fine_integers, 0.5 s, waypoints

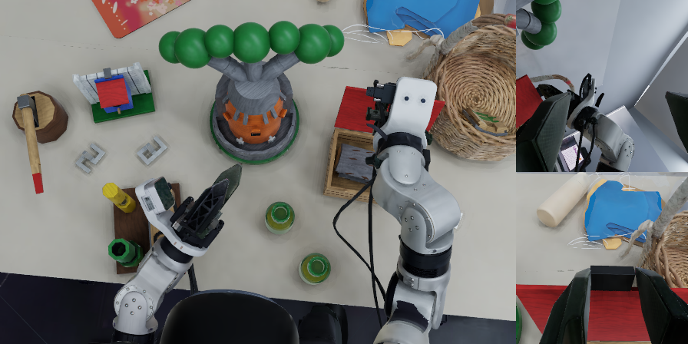R 412 -187 169, 90 -9 -44, -9 -100 0, 30. L 259 36 220, 69 -52 50, -50 15 85, 68. Camera 96 -14 917, 24 2 -97, 7 -100 0
41175,-18681,16894,26176,-1231,16383,2986,25882,3591,21989,10246,4013,9957,6797

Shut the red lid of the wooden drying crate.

35128,-18017,17002,26238,-1202,16416,2662,25903,3579,21965,10255,4003,9950,6880
